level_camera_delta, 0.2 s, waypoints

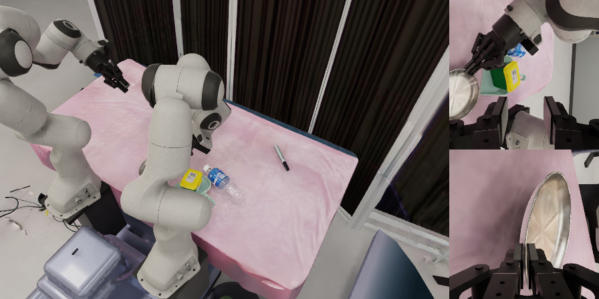R -223 1116 901, -70 61 -36, -56 -79 -24, 4. L -388 838 1040, 73 50 -46, 42 -86 -27, 30. Camera 1160, 0 76 65, 100 0 0

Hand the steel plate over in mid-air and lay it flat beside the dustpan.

R504505506503496502497 L499501499499500501499
